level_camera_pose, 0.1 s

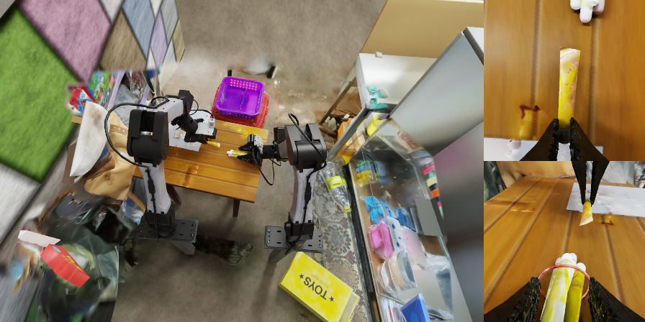R 16 934 523, -97 25 8, 8 1 100, 41. L -135 920 571, 43 90 -4, -17 3 -98, 11. Camera 949, 2 89 46, 100 -2 0
R504734381403525508508501600041 L466730393543590496483503402011

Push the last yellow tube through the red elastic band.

R504734381403525508508501600034 L469730390545589488478498402000
